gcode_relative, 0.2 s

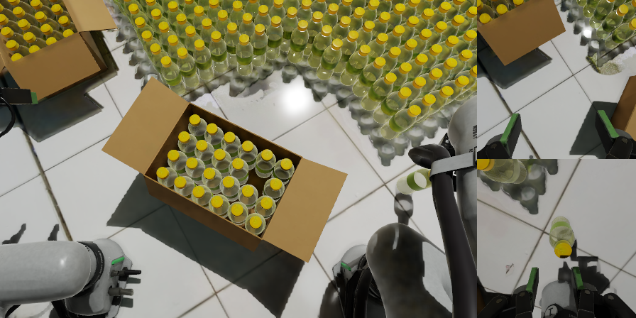R 251 -511 240, 0 2 -100, -48 -88 -2, 45. L 343 445 370, 44 -2 -90, 3 -100 4, 90. Camera 57 -47 925, 28 3 -96, 2 -100 -3

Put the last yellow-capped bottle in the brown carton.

T1 G91 G1 X-0.7 Y0.4 Z-21.1 A0.0 B0.2 C-0.1 S45.4
